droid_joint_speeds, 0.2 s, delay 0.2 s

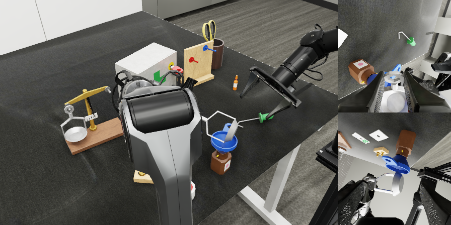R joints 8 69 -32 65 60 45, 201 -136 169, 13 81 -57, -96 -5 -29, 84. L joints -20 101 -66 -60 55 6, 281 20 167, -7 -76 -64, 12 -65 75, 26. Camera -143 470 685, 59 -50 -64, -65 -76 -1

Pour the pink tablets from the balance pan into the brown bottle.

[0.00, 0.00, 0.00, 0.00, 0.00, 0.00, 0.21, -0.01, 0.00, 0.00, 0.01, 0.00, 0.02, 0.86]
